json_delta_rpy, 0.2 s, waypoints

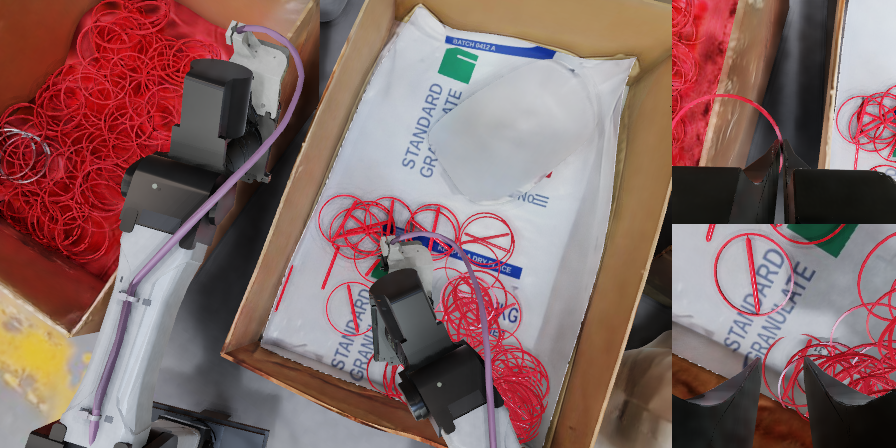R 240 -22 277, 31 23 -92, 35 -93 -12, 31. L 430 210 406, 62 -4 -78, -9 -100 -2, 2. Camera 231 57 1097, 17 4 -98, 23 -97 0

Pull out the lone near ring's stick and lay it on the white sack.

{"right": {"position": {"x": 18.7, "y": 39.7, "z": 6.8}, "rotation": {"roll": -7.2, "pitch": 4.9, "yaw": 1.0}, "grip": 0.34}, "left": {"position": {"x": -9.6, "y": 38.1, "z": 20.3}, "rotation": {"roll": -0.6, "pitch": -2.4, "yaw": -3.5}, "grip": 0.00}}
